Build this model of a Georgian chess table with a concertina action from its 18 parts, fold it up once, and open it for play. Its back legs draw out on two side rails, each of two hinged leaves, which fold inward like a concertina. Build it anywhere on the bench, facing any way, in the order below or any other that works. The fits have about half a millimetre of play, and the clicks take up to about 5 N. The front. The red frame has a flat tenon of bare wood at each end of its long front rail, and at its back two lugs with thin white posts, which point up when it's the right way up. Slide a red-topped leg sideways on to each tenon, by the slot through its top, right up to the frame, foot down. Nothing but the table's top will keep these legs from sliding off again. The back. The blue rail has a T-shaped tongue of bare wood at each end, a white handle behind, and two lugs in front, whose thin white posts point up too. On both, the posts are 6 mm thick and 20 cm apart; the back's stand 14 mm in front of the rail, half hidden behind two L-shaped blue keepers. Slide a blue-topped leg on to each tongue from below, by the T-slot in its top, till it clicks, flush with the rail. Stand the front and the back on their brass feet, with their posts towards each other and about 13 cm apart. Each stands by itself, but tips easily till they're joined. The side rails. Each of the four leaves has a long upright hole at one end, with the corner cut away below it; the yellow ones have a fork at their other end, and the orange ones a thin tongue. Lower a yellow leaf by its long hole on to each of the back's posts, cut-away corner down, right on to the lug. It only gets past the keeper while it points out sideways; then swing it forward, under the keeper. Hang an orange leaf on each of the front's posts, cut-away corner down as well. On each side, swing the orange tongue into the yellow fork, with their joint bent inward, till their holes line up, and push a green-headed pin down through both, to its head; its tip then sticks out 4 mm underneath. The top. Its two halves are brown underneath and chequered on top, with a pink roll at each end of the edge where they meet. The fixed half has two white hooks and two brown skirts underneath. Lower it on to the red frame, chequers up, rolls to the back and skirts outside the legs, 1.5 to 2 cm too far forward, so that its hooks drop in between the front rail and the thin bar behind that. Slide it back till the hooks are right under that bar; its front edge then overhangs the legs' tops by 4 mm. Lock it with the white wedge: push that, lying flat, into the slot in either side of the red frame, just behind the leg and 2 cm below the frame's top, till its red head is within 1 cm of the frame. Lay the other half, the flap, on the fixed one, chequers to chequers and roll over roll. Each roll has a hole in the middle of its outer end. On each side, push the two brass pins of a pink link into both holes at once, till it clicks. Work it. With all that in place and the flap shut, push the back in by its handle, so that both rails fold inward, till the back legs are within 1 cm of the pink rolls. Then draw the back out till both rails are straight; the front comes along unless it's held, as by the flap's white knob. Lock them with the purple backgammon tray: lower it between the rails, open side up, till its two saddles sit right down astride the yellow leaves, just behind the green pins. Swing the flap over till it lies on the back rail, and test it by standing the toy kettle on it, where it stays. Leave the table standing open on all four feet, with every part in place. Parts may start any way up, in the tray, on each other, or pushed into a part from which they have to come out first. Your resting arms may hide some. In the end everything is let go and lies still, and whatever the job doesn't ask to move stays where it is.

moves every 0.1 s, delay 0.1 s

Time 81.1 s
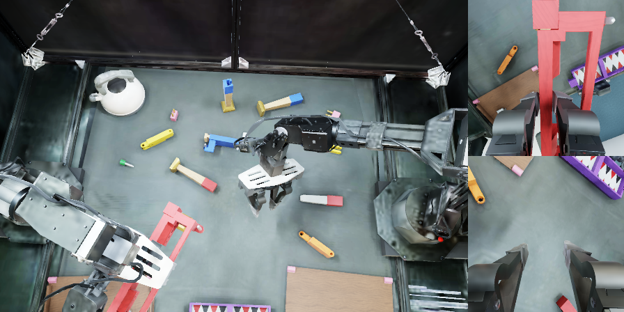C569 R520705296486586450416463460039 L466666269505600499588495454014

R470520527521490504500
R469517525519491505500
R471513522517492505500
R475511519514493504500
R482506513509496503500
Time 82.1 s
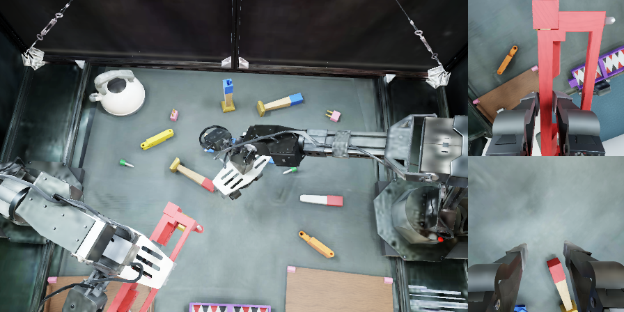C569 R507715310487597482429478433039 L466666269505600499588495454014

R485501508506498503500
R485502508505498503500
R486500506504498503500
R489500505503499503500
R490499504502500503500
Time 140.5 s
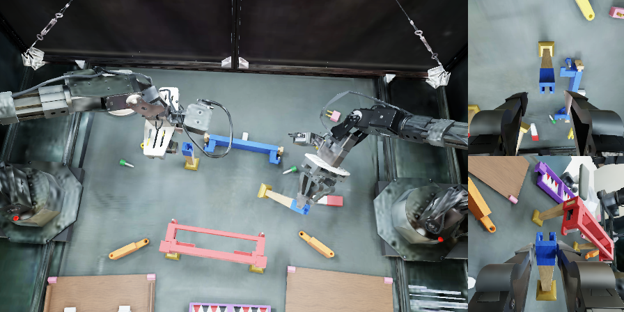C569 R542697295449553432432427494022 L473693333528596496515500599043

R504485477483509492490
R505486478482509492490
R505486479482509492490
R505486480482508491490
R505487481482508491490
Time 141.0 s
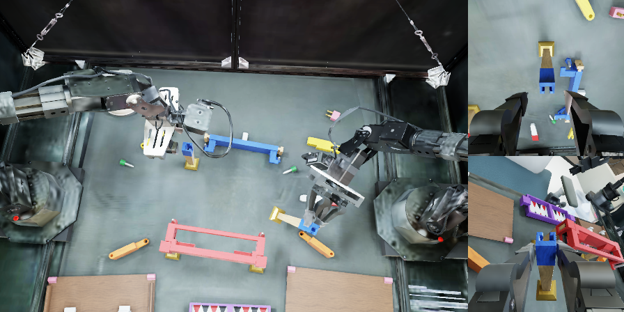C569 R545692284447541426423440522022 L473693333528596496515500599043

R506487481482507491490
R507487482482507490490
R507487483481507490490
R507487484481507490490
R507488486482506490490
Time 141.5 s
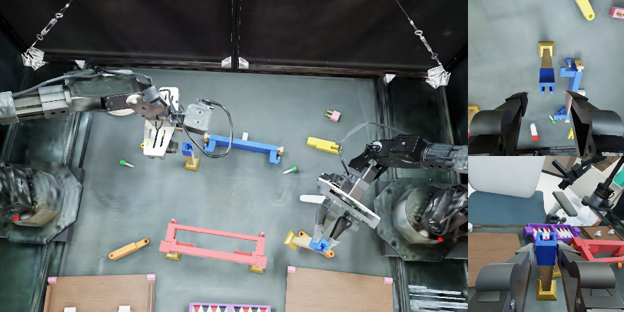C569 R549688274444529422418464545022 L473693333528596496515500599043

R504491492488504494490
R503492494489504494490
R503493494489504494490
R503493493489504494490
R502494496492503496490
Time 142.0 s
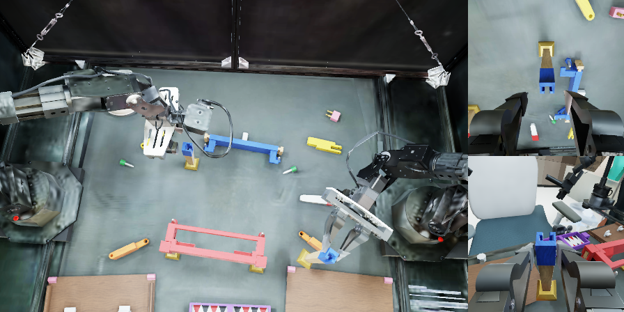C569 R552685269443521421418483555022 L473693333528596496515500599043

R501494498493503496490
R501495498492503496490
R502494497491502496490
R502495497491502495490
R501495498493502496490
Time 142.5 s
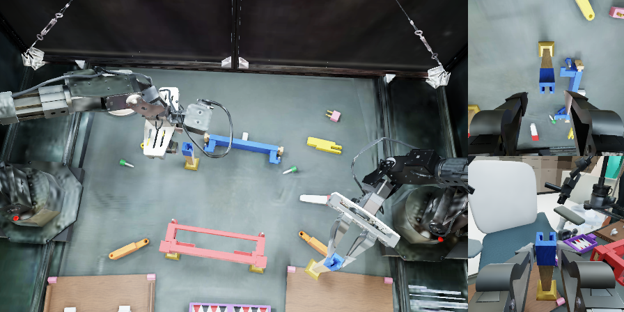C569 R553683266442516420419495559022 L473693333528596496515500599043

R500497500496502498490
R498497502
R497498503
R497498503
R497498503
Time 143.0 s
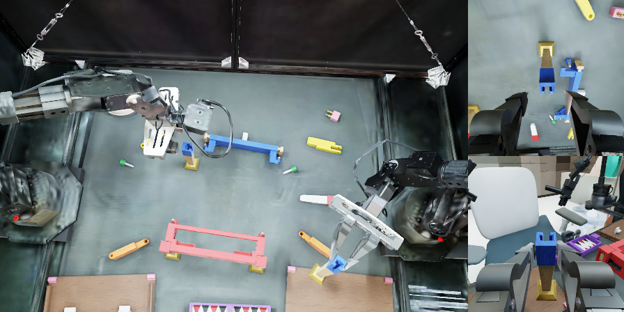C569 R554682265441514420420500559022 L473693333528596496515500599043

R497498503
R498499502
R498499503
R498499502
R498499502
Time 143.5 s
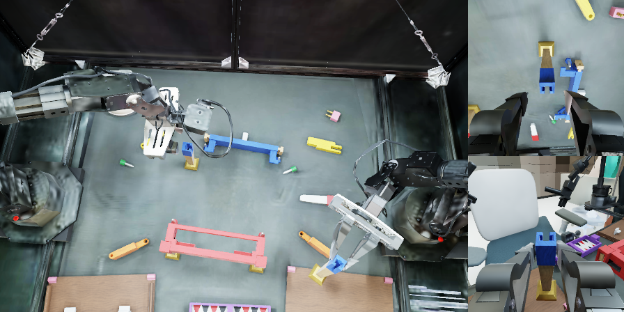C569 R554682265441514421420500560022 L473693333528596496515500599043

hold
hold
R492491506503504506490
R486482511506507511490
R482473514509510515490
R482469515510511517490
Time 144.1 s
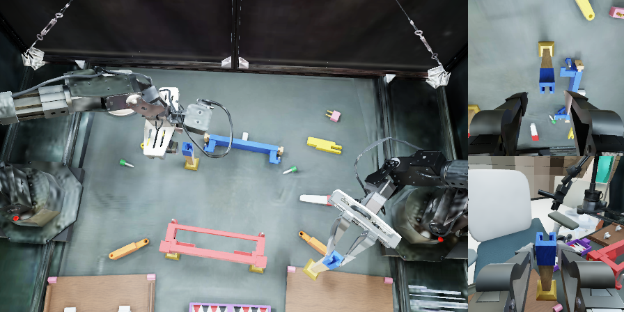C569 R551679268436512424423493564022 L473693333528596496515500599043

R482466518509513518490
R481465520508514517490
R477473526505517512490
R474483532501519507490
R480491525500514503490
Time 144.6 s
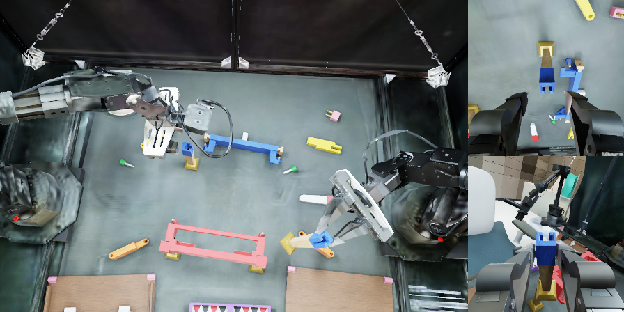C569 R543667277420505441442472576022 L473693333528596496515500599043

R480499526498513500490
R478505531497515498490
R481507528497513497490
R482509529497514496490
R482512532497515495490
